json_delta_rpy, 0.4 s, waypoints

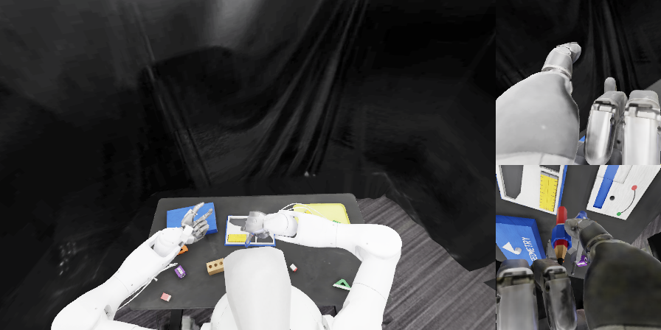R 434 3 230, 26 5 -96, -52 -83 -18, 19, tips -43 -83 196, -42 -109 196, -22 -77 99, -3 -78 93, 16 -85 82. L 510 194 332, 65 -68 34, 2 -43 -90, 51, tips -55 62 200, -54 123 199, -28 75 100, -8 77 94, 9 86 86. Camera -46 25 1231, 66 -2 -75, -7 -100 -3

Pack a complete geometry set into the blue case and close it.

{"right": {"position": {"x": 0.1, "y": -0.1, "z": 0.8}, "rotation": {"roll": -1.4, "pitch": 1.2, "yaw": -4.3}, "grip": 0.00, "thumb": {"thumb_x": -0.1, "thumb_y": 0.1, "thumb_z": 0.0}}, "left": {"position": {"x": -44.1, "y": -38.7, "z": -53.4}, "rotation": {"roll": -14.2, "pitch": 28.3, "yaw": -3.5}, "grip": 0.56, "thumb": {"thumb_x": 0.1, "thumb_y": 0.2, "thumb_z": 0.0}, "index": {"index_x": 0.1, "index_y": -0.3, "index_z": 0.0}, "ring": {"ring_x": 0.1, "ring_y": -0.1, "ring_z": 0.1}}}
